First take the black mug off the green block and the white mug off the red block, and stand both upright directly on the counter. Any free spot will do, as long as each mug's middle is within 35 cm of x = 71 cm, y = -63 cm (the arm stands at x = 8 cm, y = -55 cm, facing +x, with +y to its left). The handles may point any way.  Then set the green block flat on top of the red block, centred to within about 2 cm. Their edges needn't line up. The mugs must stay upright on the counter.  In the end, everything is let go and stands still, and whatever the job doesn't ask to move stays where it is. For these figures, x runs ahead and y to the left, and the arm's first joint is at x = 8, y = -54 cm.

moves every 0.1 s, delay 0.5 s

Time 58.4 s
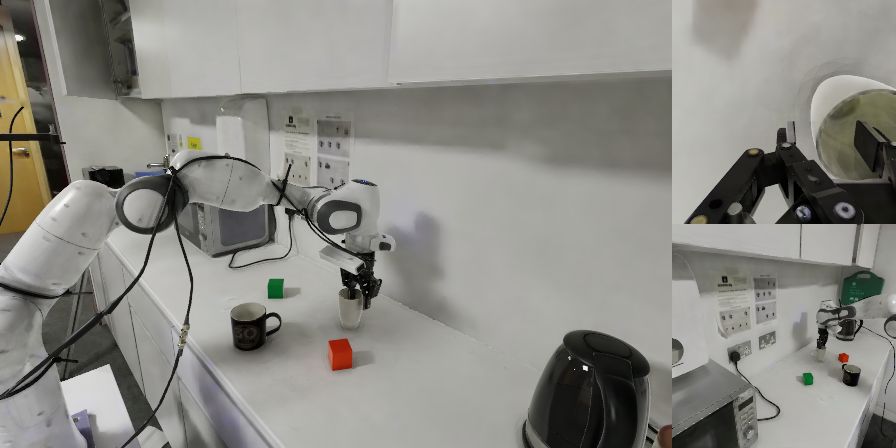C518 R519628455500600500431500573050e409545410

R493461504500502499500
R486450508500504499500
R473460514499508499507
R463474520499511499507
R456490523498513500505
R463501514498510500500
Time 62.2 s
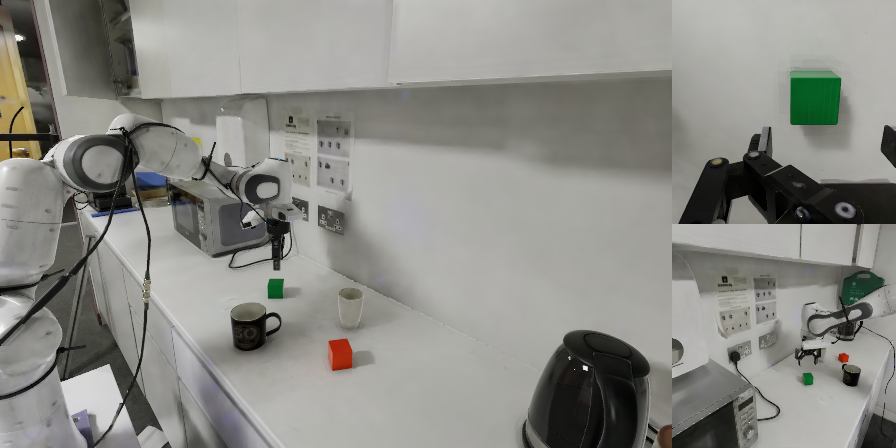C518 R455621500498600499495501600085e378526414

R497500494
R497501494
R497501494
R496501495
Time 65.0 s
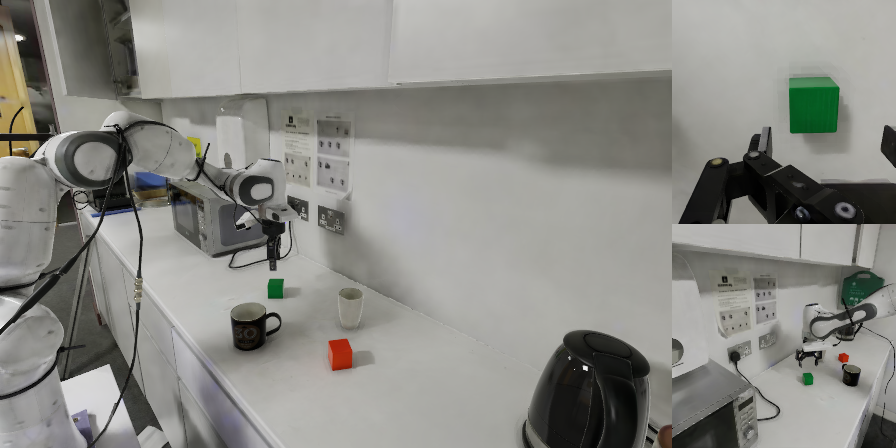C518 R454621500501600500497500600085e376525413

R499517498500498501500
R499530498
R499541498500496501500
R498545498501497500500
R497544499502497501500
R496536499
R495528500502499501500
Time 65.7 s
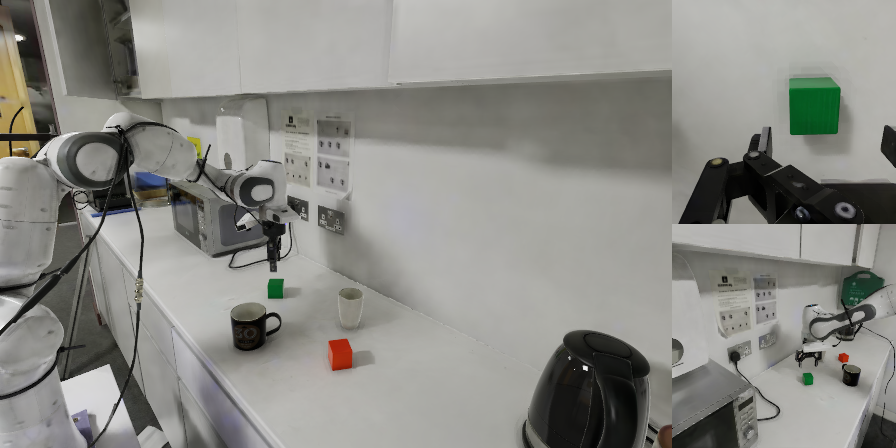C518 R454624500500600499496501600085e377526414

R494517501503499501460
R494508502503499502460
R493503502503499502460
R493501502503499502460
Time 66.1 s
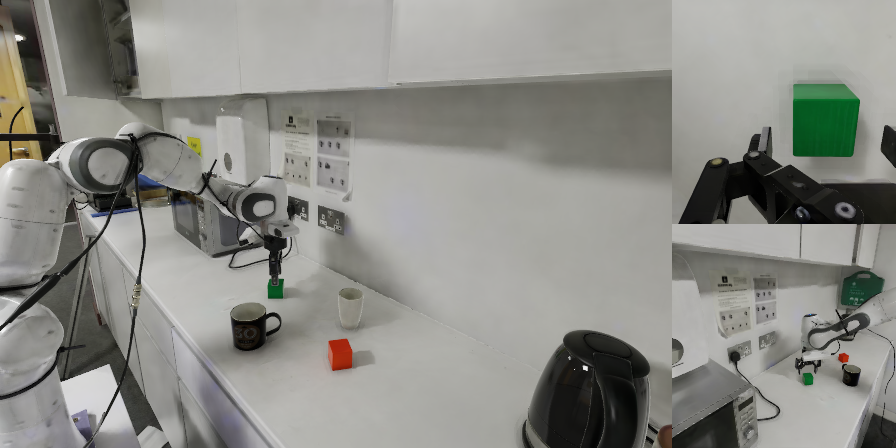C518 R455637499501600497494503600085e379528417

R493501502503499502460
R494500502503499502460
R494501501503500502460
R495501499502500501460
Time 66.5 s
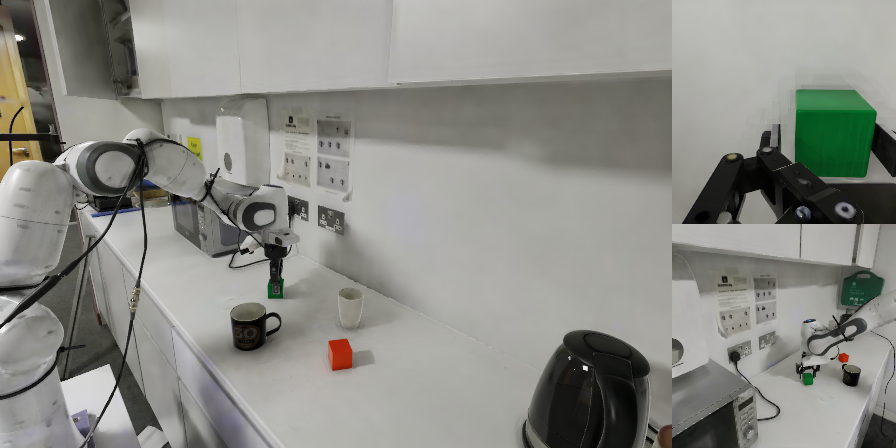C518 R455641499502600497494503600062e380529419

R496501498502500501460
R496501497
R497501497
R497501497
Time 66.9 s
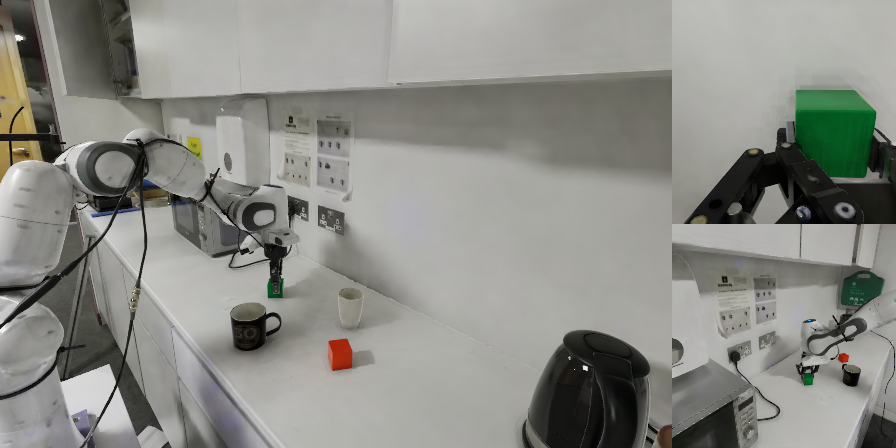C518 R454641500501600499493501600050e380529419

R499501498
R500490498
R501479499
R501468499
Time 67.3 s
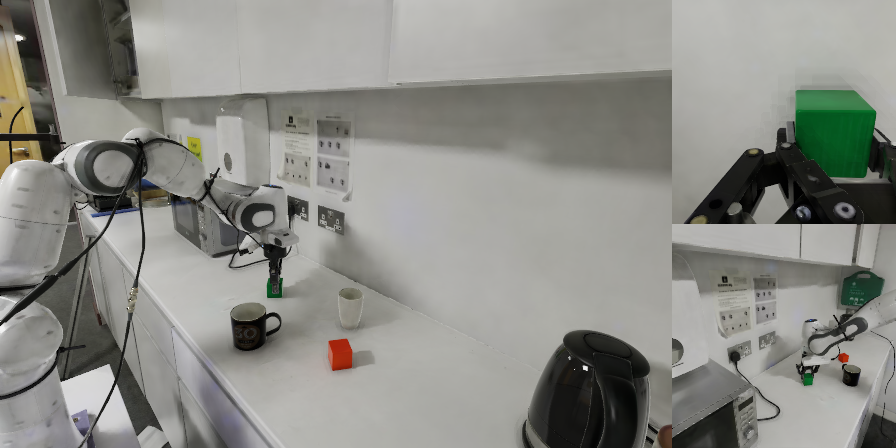C518 R454641500500600500493500600050e379529418

R501458499
R501463499
R503472500
R504482500
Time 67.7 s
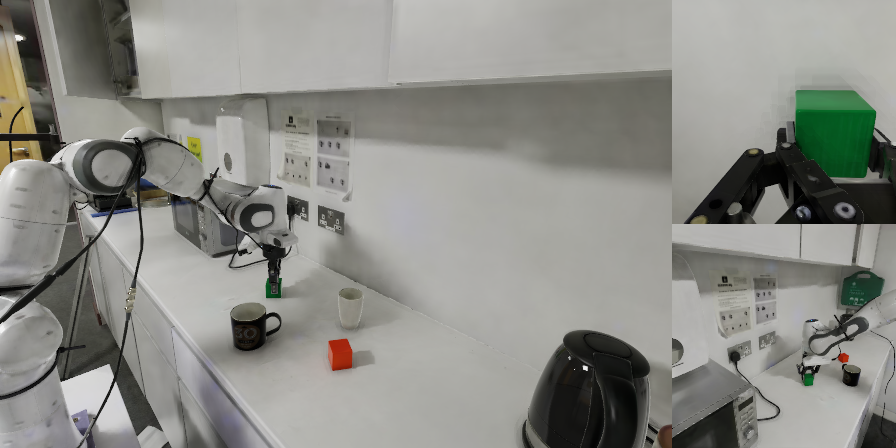C518 R453641499500600501493499600050e379528417

R505489500
R506492500
R506492500
R506492500
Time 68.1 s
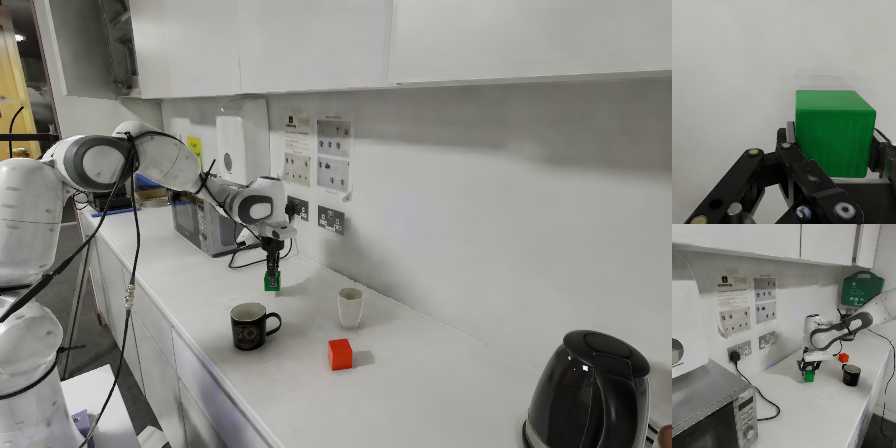C518 R452633499499600502493498600050e378526414

R506494501
R506497500
R505500500
R504503500
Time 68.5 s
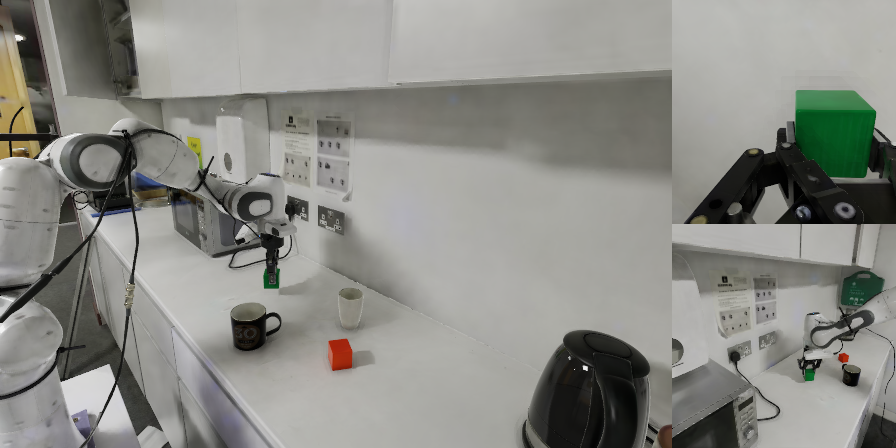C518 R452632499499600502493498600050e377525414

R502504500
R500503501
R500501501
hold
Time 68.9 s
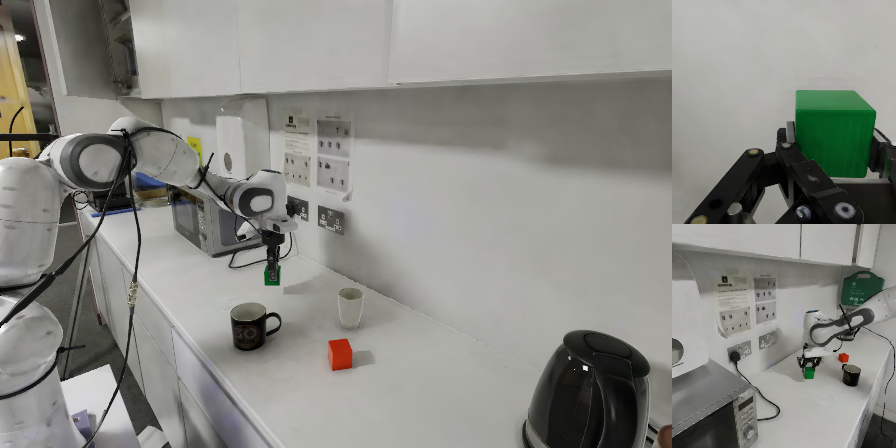C518 R453629499499600501493499600050e377526414

hold
hold
hold
hold
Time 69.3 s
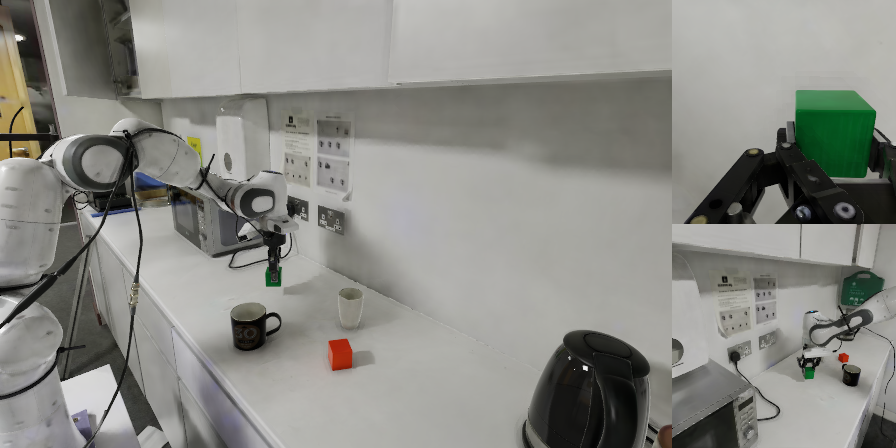C518 R453630499500600500493500600050e378526414

R505498490
R511497480
R518496468
R522495459
R522494453
R514494462
R512493462
R511493462
R514494457
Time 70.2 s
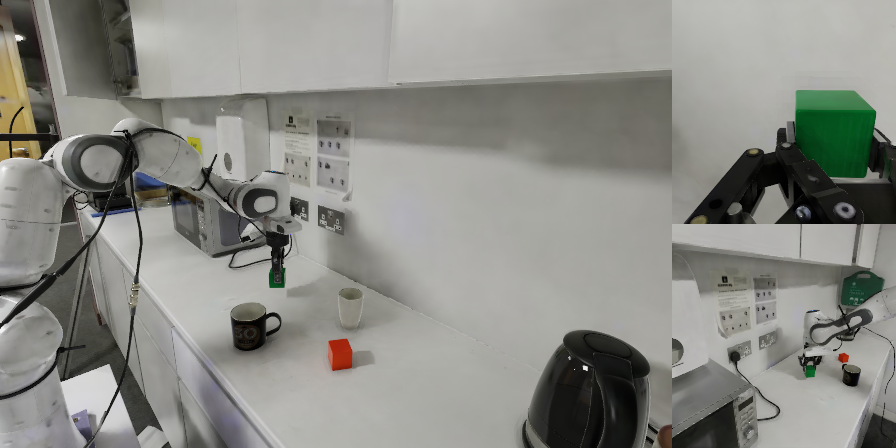C518 R460630492501600499495501600050e379526413

R512495463
R513495461
R514494460
R516494457
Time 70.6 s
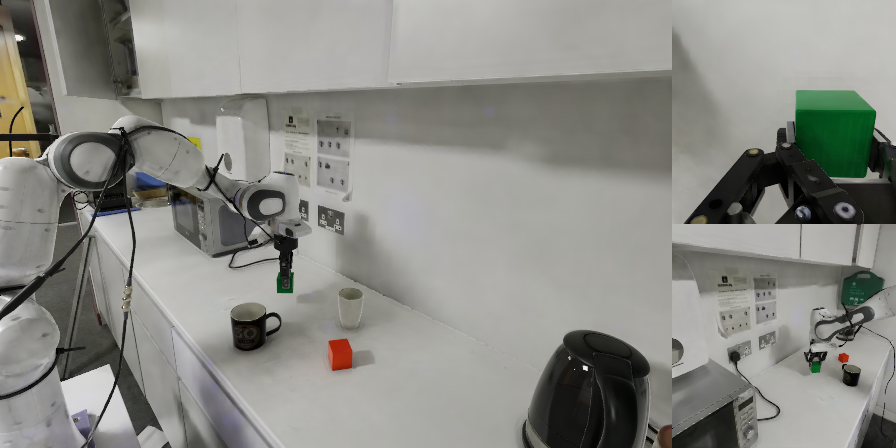C518 R466628484501600499496501600050e380524410

R512494463
R512494462
R512494462501497501490
R514494458501497501490
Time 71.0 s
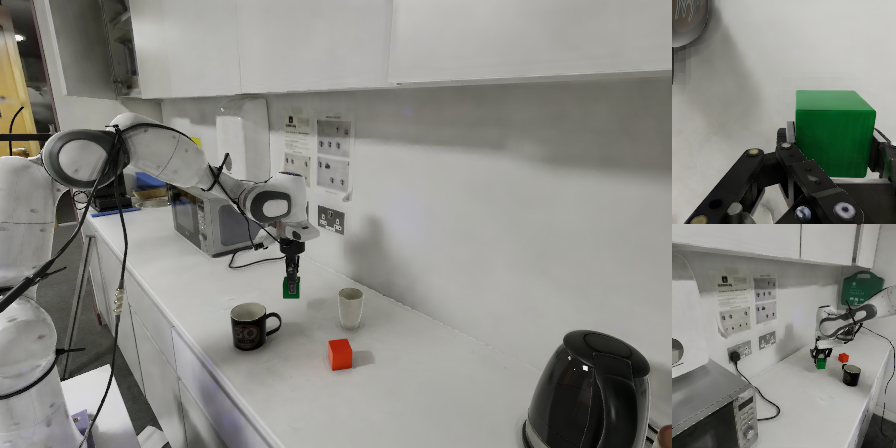C518 R473627473501600499496501600050e380523406

R511495464
R511495463
R512494462502498501490
R515494459502498501490
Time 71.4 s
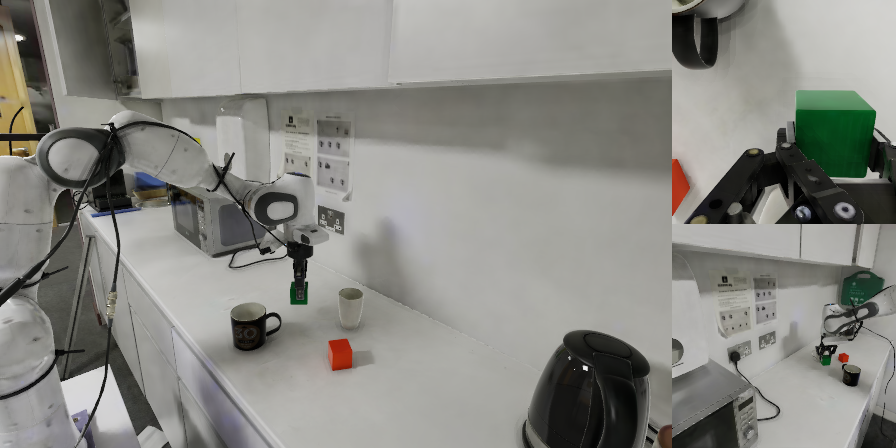C518 R479626463501600499496501600050e382522404

R511494465502498502490
R512494465502498502490
R514494465502497502490
R518493463502497501490
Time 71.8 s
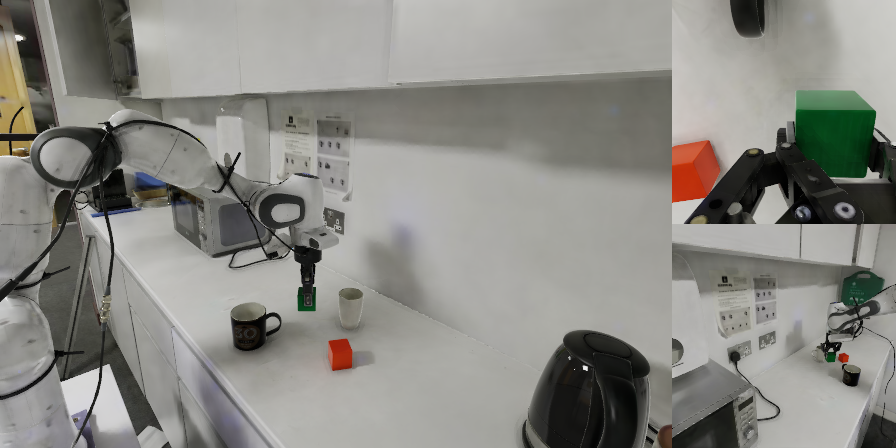C518 R486625452501600498496502600050e383522401

R515494470502498501490
R516495470503498502490
R516496473503498502490
R517497475503498502490
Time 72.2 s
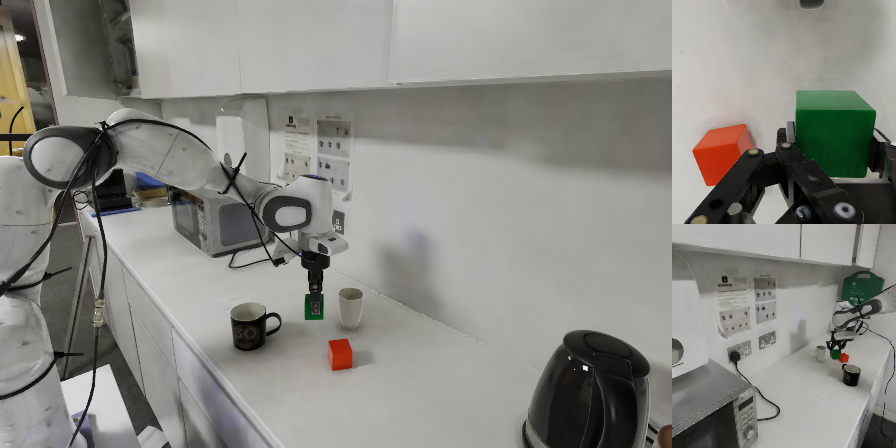C518 R491624440501600498496502600050e384522399

R516498478503498502490
R514500484503498502490
R512501488503498502490
R510501492504498502490
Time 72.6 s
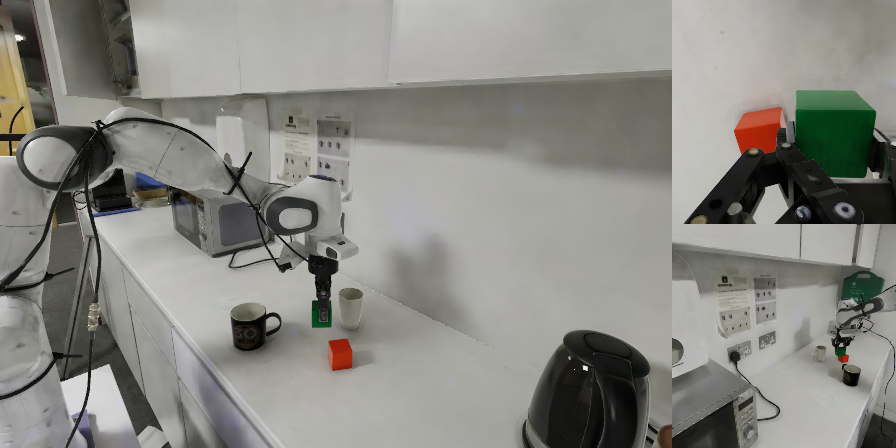C518 R496622430501600497495503600050e386522397

R508501494504498502490
R507501495504498501490
R507501495504498501490
R506501496504499501490
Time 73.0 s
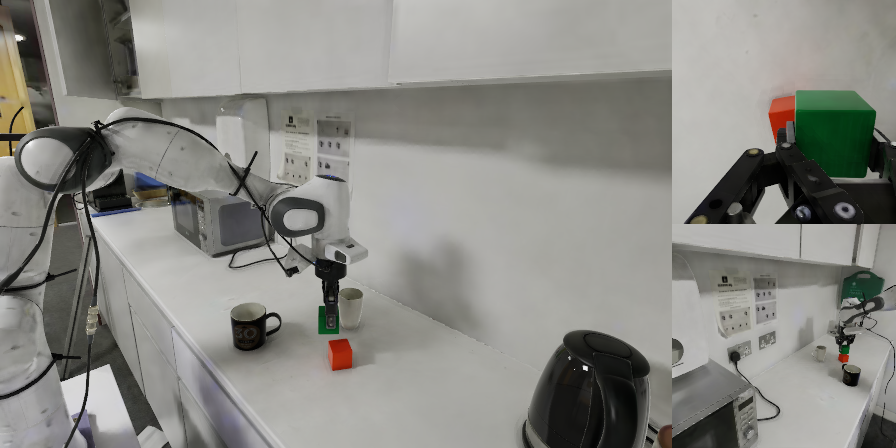C518 R501621422501600496495504600050e387523396

R507501496504499501490
R505501498504499501490
R504501500504498502490
R502501502504498502490
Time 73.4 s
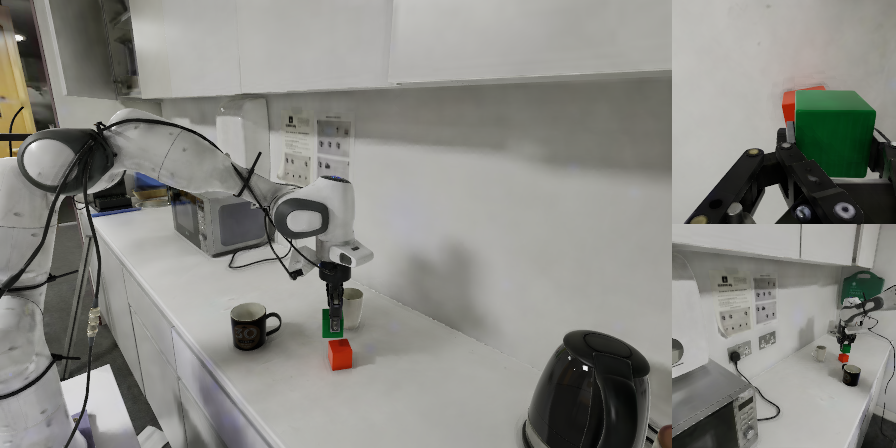C518 R503621419501600496495504600050e389523396

R502501503504498502490
R502502503504498501490
R502502503504499501490
R501502502503499501490
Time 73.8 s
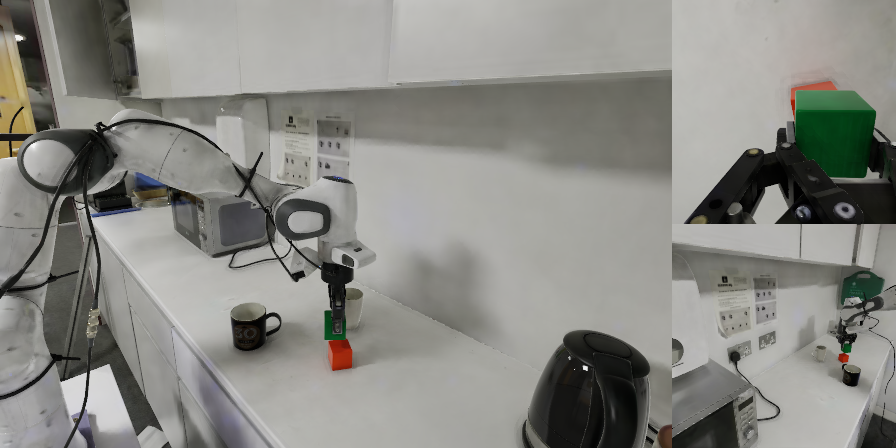C518 R504620418501600497495504600050e389523395

hold
hold
hold
hold
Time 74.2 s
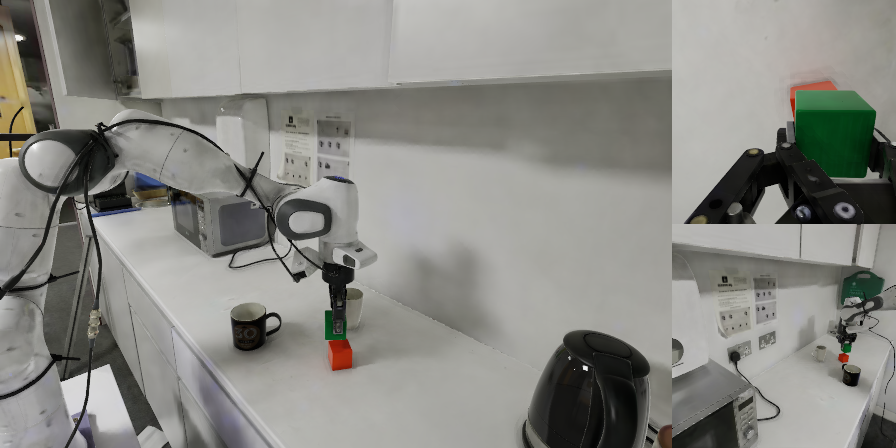C518 R504621418501600498494502600050e390524395

hold
hold
hold
hold
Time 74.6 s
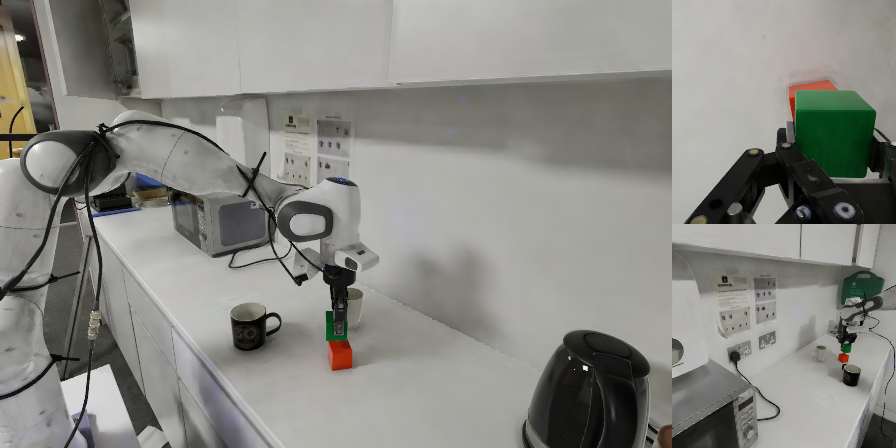C518 R504621418500600500493500600050e390524395

R503505499
R506509499
R508511499
R508513500
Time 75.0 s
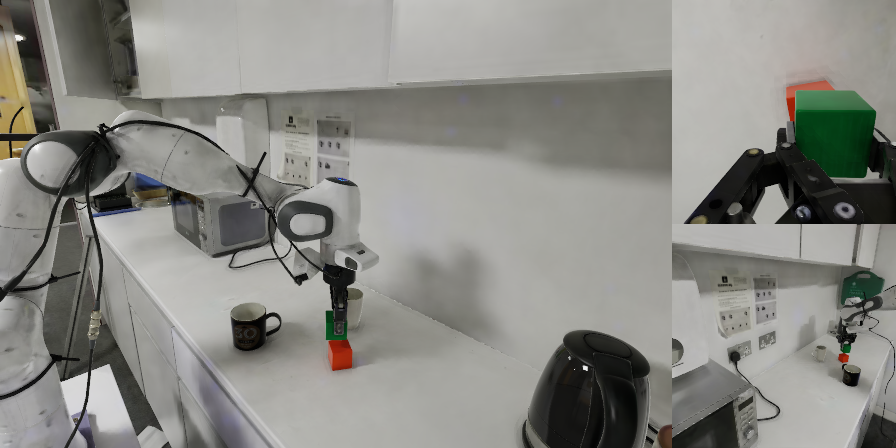C518 R504621418500600500493500600050e391524396

R508513500
R508512501
R507508501
R507508501
R507509501
R507510501
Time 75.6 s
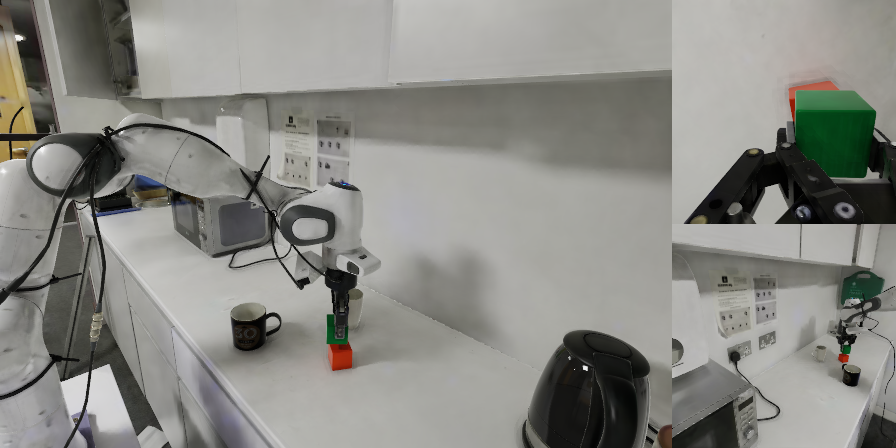C518 R505624418498600500494500600050e392525396

R506509501
R506506501
R505504501
R505502501
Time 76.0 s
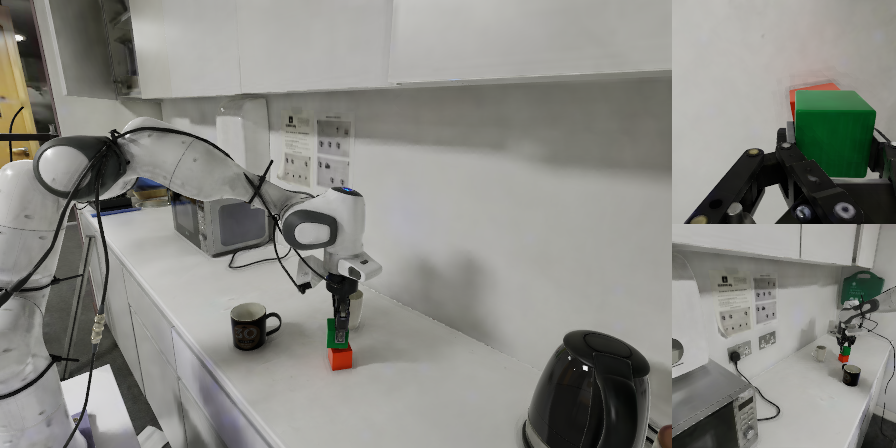C518 R505626418498600499494500600050e394526397

R505502501
R505502501501499497530
R503502501500500498530
R501502500500500499530
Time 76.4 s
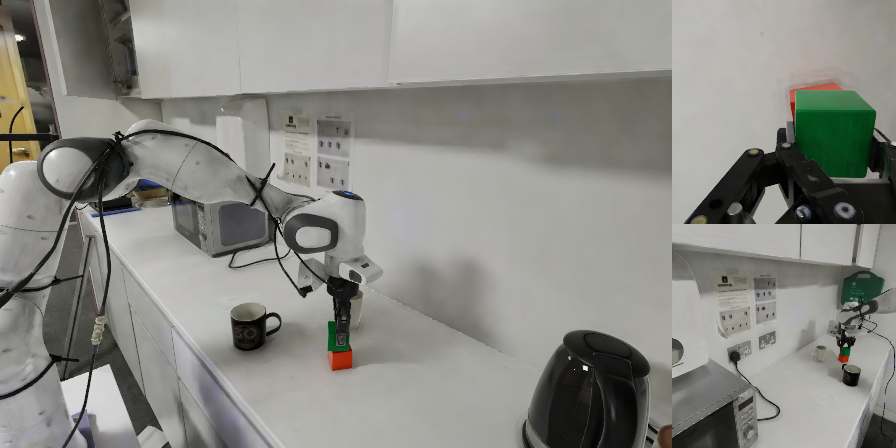C518 R506628418497600499494501600050e394527397

R499502500500500500522
R498502500500500500513
R498502500
R498501500
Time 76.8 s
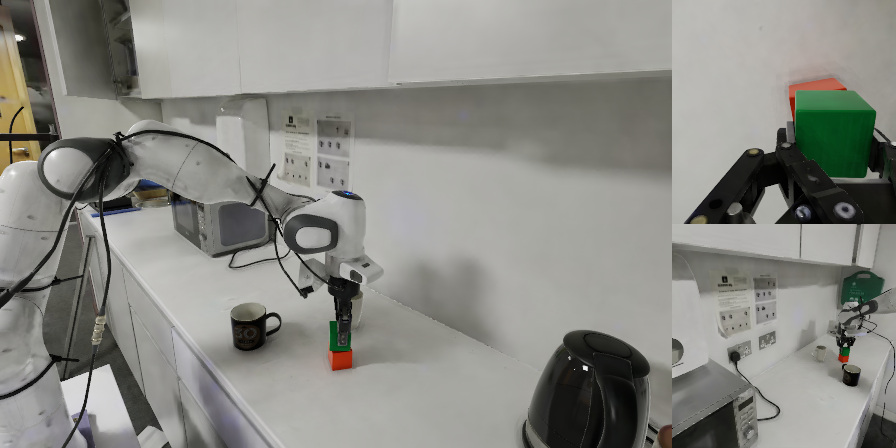C518 R507628418500600500494500600062e394527398

hold
hold
hold
hold
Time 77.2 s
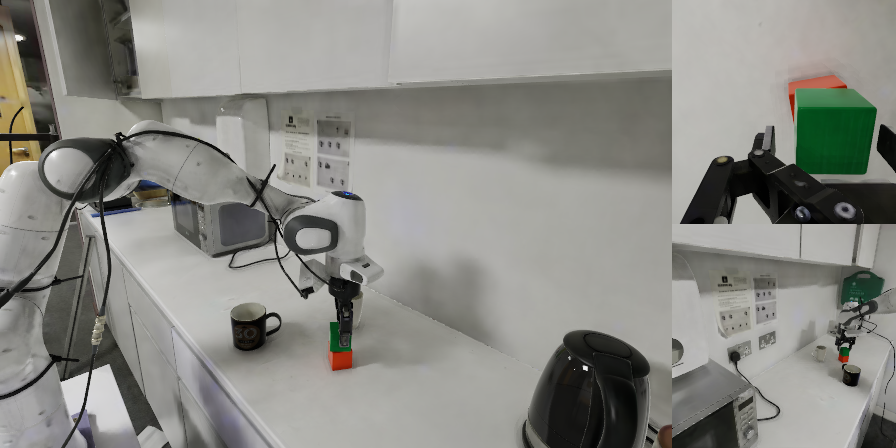C518 R507629418500600500493500600079e394527398

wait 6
R499490500
R499482500
R499465499
R498452499
R498443492499500501507
R498439484498500501507
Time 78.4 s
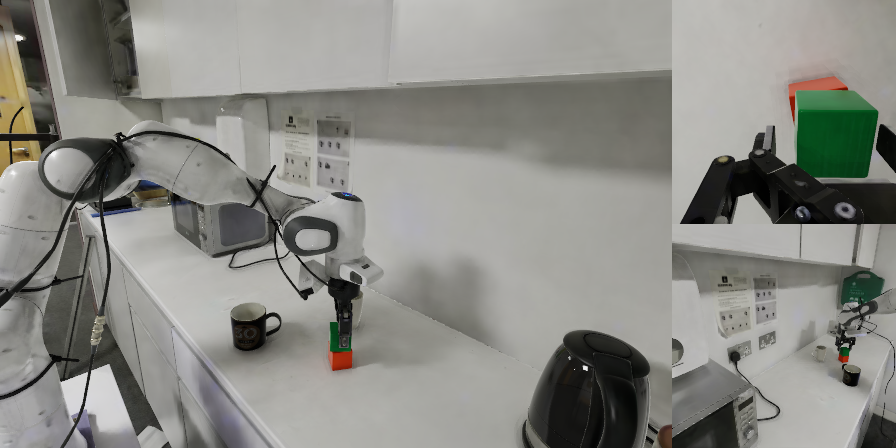C518 R507629418500600500494500600079e394527397

R498449478497501502506
R499461475496500502500
R500478479495500502500
R501491484495500502500
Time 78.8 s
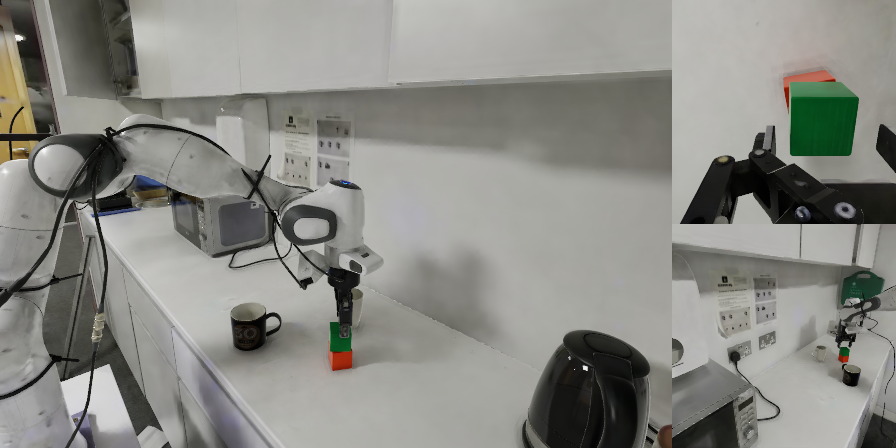C518 R507618420501600503493497600082e391525395

R501498489495500502500
R501500490495500502500
R501500490495500502500
R501500490495500502500
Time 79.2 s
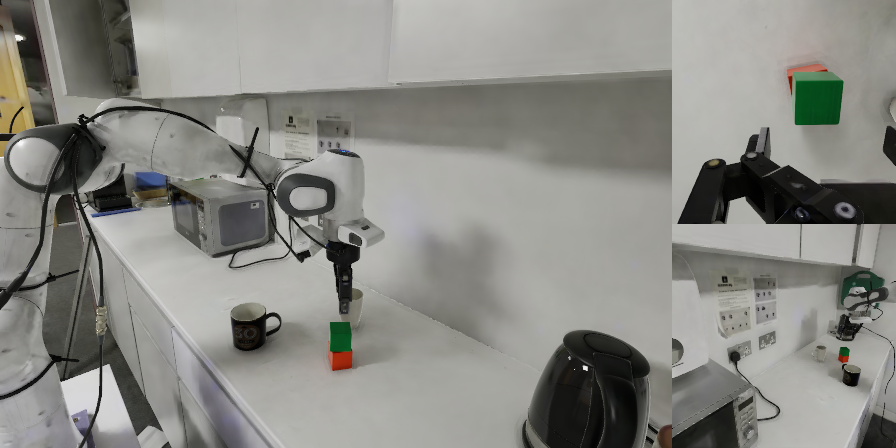C518 R507604416502600504494496600087e388522392

R502499492496500502500
R503499495497500501500
R504500498
R503501499
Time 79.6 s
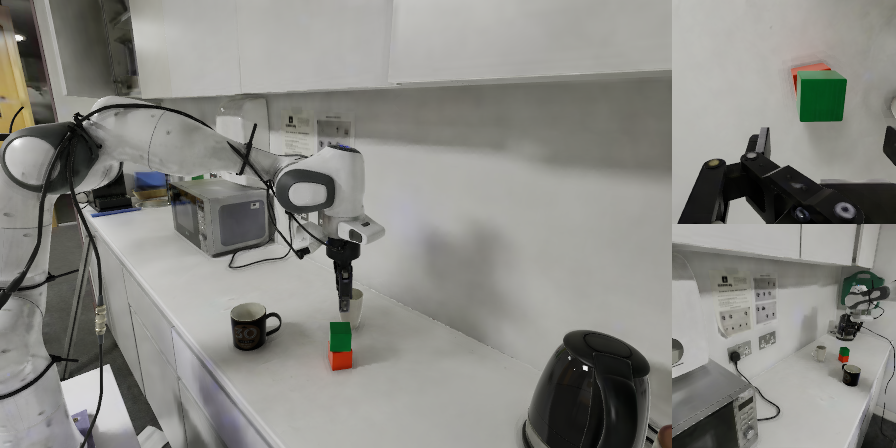C518 R506604415501600503494497600087e388522392

R502501500
hold
hold
hold
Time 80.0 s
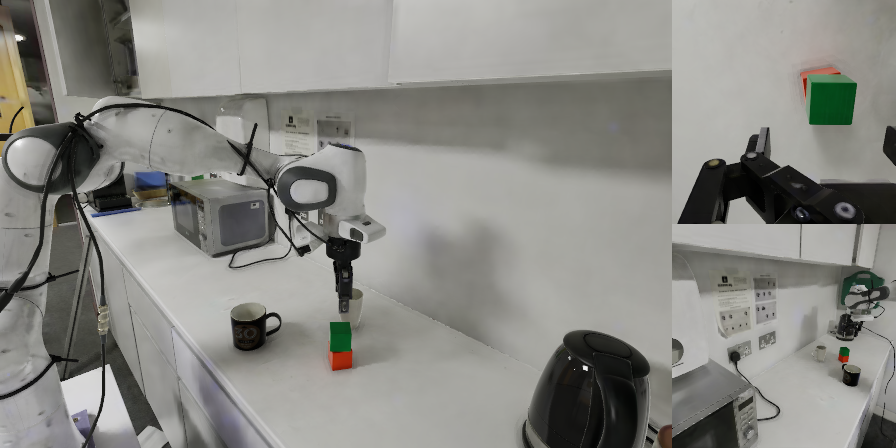C518 R506603413500600500493500600087e388522392

hold
hold
hold
hold
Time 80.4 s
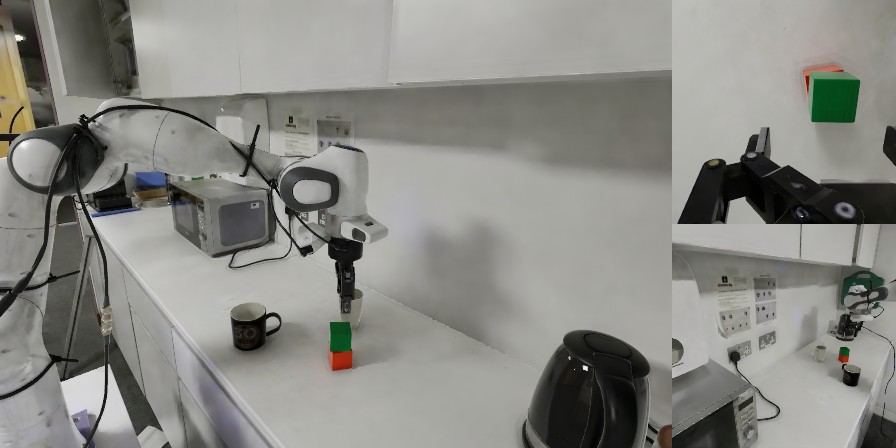C518 R507604413500600499493501600087e389523393

hold
hold
hold
hold
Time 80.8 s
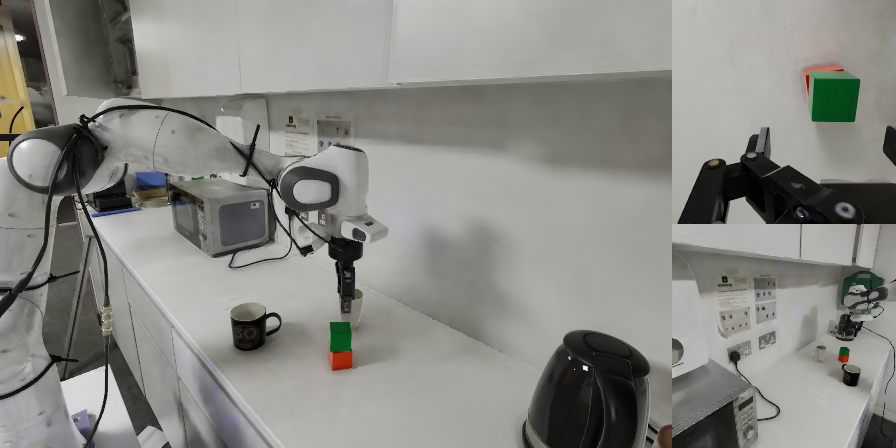C518 R507604413500600499493501600087e389523393

hold
hold
hold
hold
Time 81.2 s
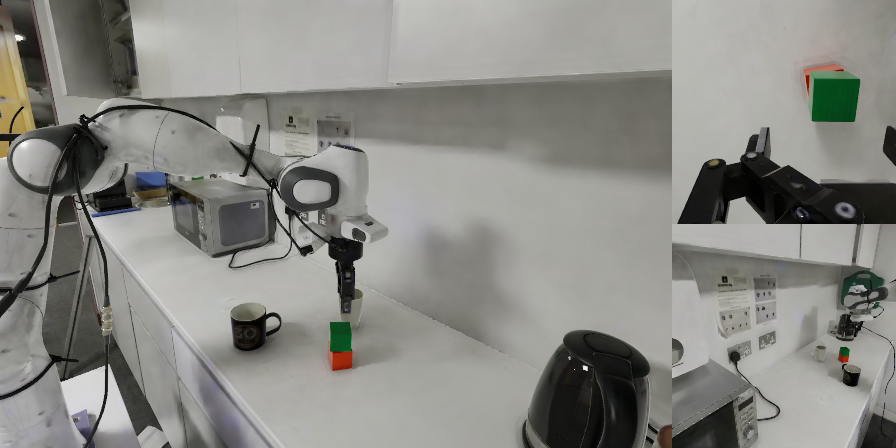C518 R507604413500600499493501600087e389523393

hold
hold
hold
hold
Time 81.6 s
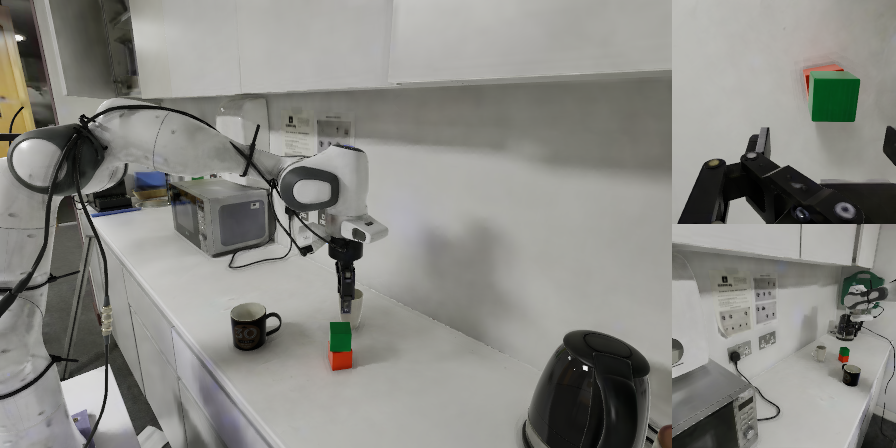C518 R507604413500600499493501600087e389523393

done
